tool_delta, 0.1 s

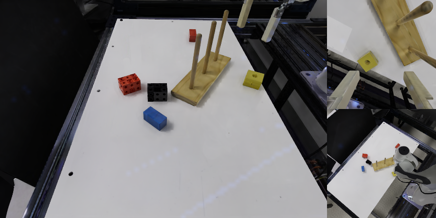R 254 235 529, -4 100 -3, -48 1 88, 78. Camera 402, 2 73 68, 100 -2 0

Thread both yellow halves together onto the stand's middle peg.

R483507501502504458500
